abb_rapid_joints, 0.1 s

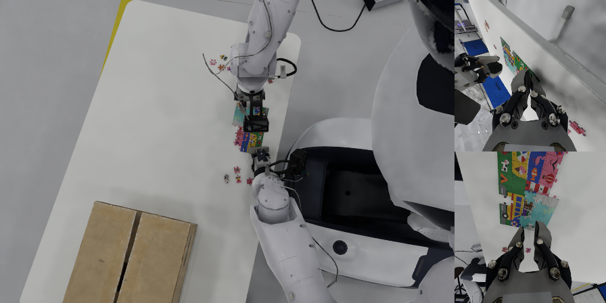R joints 7 -55 -34 -93 -42 -22 40, 308 -169 30, -5 7 -100, 99 17 -3, 18. L joints 46 -58 -13 -85 162 -11 11, 260 -45 11, 19 -75 -64, -15 62 -77, 0. Camera 310 204 968, 4 -23 -97, -99 -16 0
T_ROB_R: MoveAbsJ [7.2,-54.7,-34.1,-93.1,-42.0,-22.0,39.9], vmax, fine, tool0;
T_ROB_R: g_MoveTo 17.9;
T_ROB_L: MoveAbsJ [45.6,-58.4,-12.8,-85.0,161.7,-11.4,11.2], vmax, fine, tool0;
T_ROB_L: g_MoveTo 0.0;

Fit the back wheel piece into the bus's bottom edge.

T_ROB_R: MoveAbsJ [13.2,-52.5,-39.3,-87.8,-62.4,-37.0,23.5], vmax, fine, tool0;
T_ROB_R: g_MoveTo 19.0;
T_ROB_L: MoveAbsJ [45.8,-58.2,-12.7,-84.8,161.7,-11.8,11.1], vmax, fine, tool0;
